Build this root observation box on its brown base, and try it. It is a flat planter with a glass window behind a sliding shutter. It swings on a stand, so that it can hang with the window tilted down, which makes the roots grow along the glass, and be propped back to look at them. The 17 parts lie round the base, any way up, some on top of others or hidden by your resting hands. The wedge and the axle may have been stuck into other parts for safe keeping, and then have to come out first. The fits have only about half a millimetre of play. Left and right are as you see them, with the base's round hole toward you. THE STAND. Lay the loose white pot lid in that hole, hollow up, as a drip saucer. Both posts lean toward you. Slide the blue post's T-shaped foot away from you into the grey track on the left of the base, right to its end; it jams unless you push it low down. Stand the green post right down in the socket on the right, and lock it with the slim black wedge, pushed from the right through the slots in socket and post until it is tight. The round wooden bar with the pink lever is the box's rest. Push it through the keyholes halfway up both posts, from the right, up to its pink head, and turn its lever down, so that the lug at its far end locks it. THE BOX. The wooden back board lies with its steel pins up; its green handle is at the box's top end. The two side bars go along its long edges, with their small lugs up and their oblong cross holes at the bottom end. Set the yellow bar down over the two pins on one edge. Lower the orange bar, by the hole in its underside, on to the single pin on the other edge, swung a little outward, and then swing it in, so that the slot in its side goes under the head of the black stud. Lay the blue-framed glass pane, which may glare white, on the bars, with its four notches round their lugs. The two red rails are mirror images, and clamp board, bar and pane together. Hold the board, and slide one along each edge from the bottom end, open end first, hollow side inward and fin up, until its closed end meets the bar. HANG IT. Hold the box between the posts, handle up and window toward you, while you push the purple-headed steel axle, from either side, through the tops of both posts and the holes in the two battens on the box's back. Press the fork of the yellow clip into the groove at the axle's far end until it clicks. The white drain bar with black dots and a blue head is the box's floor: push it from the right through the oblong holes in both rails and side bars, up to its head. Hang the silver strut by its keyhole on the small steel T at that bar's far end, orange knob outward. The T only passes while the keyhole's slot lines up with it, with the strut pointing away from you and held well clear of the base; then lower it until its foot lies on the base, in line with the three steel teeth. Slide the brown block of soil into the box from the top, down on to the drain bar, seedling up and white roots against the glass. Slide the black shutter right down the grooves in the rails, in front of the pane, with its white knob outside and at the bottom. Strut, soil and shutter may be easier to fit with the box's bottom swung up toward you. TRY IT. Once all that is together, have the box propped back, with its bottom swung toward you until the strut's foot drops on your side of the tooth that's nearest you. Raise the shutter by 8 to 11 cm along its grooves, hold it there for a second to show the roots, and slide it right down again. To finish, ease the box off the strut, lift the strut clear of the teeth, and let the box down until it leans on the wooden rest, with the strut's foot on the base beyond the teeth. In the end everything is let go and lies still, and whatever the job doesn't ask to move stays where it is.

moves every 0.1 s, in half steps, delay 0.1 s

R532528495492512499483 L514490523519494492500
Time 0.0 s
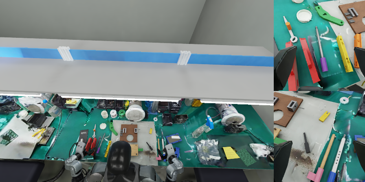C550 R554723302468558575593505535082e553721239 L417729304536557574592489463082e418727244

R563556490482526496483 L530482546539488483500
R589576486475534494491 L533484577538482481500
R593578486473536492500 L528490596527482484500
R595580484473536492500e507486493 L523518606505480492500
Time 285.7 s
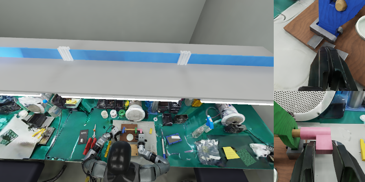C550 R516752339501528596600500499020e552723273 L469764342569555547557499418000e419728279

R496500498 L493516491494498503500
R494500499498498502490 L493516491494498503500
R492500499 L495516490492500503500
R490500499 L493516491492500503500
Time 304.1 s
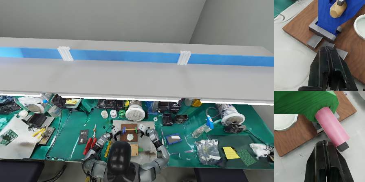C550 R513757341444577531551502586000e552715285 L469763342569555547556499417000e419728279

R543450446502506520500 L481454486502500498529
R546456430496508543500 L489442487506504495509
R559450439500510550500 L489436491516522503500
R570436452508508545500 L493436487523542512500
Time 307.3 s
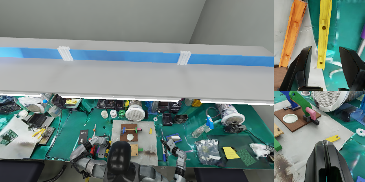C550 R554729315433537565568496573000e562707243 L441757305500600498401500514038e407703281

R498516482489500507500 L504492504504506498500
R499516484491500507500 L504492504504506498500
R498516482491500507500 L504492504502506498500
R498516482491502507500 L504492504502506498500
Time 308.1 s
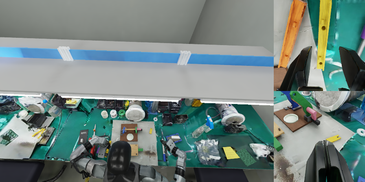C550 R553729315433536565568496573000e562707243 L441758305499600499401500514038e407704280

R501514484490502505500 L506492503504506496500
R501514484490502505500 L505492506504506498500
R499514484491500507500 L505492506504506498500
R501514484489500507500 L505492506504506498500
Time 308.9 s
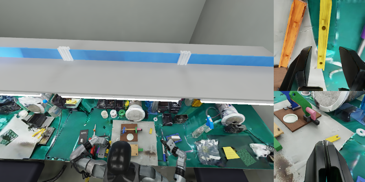C550 R554729315433537565568496573000e562707243 L441758305500600499401500514038e407703280

R499516484491500507500 L504502504
R499516484491500507500 L506510503
R499516484491500507500 L506514503
R498516482489500507500 L504516502
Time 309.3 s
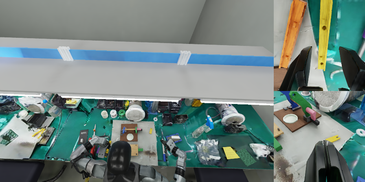C550 R554729315433536565568496573000e562707243 L442759305500600499401500515038e407704281

R498516482489500507500 L504514502
R501516484489500507500 L504514502
R501516484489500507500 L504512502
R501516484489502507500 L502510502e500496502
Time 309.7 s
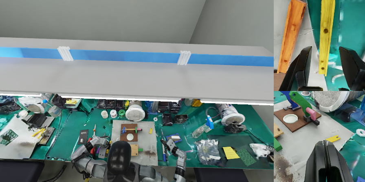C550 R554729315433536565568496573000e562707243 L442762305500600499401500516038e408706281

R498516482488500505500 L502508502502504496500e500496502
R498516482488500505500 L502506504
R499516484490500505500 L502506502
R499516484491500507500 L504504504
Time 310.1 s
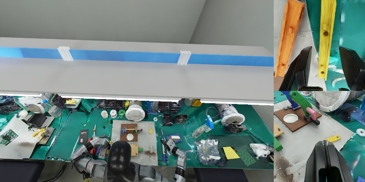C550 R553729315433536565568496573000e562707243 L442764305501600499401501515038e408706281

R499516484489500507500 L504504502
R500516482489502507500 L504504504
R500516482489502507500 L504504502
R498516482489500507500 L504504502
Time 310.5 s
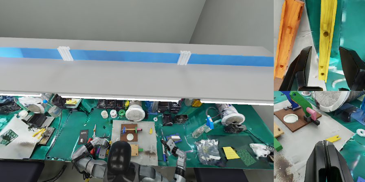C550 R553729315433537565568496573000e562707243 L442765305501600500401501515038e408707281

R499514484491500507500 L504506500
R501514484491500507500 L504506500
R501514484491502507500 L504506500
R501514484491502507500 L504506502
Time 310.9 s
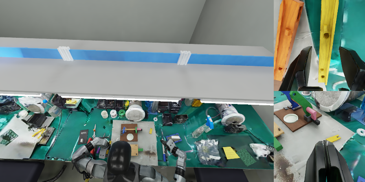C550 R553729315433537565568496573000e562707243 L442766305501600500401501515038e408708281

R499514484491500507500 L504506500
R499514484491500507500 L504502500
R499514484491500507500
R501516484490502505500 L504498500
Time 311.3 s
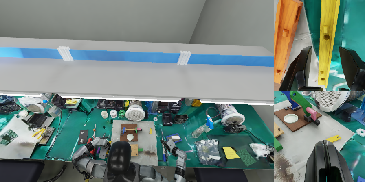C550 R553729315433536565568496573000e562707243 L442767305501600500401501515038e408709281

R501516484489502507500 L504498502
R501516484489500507500 L504498502
R501516484489500507500 L504498502
R501516484491500507500 L504498500
R498516482488500505500 L504496500
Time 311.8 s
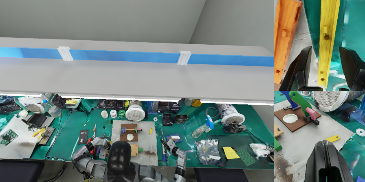C550 R554729315433536565568496573000e562707243 L442767305501600500401501515038e408709281

R499516484490500505500 L504496502
R498516482488500505500 L504496502
R499516484489500507500 L502496502
R499516484489500507500 L502496502
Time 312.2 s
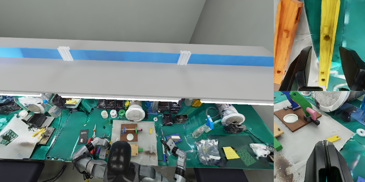C550 R553729315433536565568496573000e562707243 L442767305501600500401501516038e408709281

R501516484489502507500 L502498502
R500516482489502507500 L502496502
R500516482489500507500 L502496502500502500461
R499514484491500507500 L502496502500502500461
R499514484491500507500 L502498502502502500476
R499514484490502505500 L504498502500502498486
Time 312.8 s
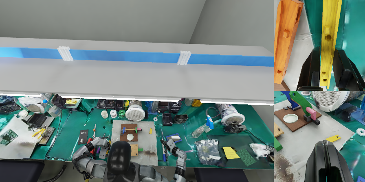C550 R554729315433537565568496573000e562707243 L442767305501600500401501516015e408709281

R499514484490500505500 L502498502500502498486
R499514484491500507500 L502498502500502498486
R503514484491502507500
R501516484491502507500
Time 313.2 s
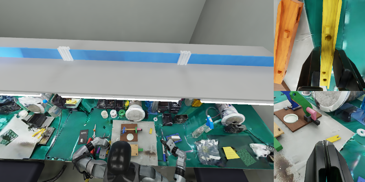C550 R553729315433537565568496573000e562707243 L442767305501600499401502516015e408709281

R501514484491500507500 L502496502
R501514484489500507500
R501516484488500505500
R501516484488500505500
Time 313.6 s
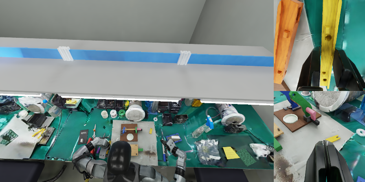C550 R554729315433536565568496573000e562707243 L442767305502600499401502516015e409709281

R500516482491502507500
R498516482489500507500
R499514484491500507500
R499514484490500505500
R499514484490500505500
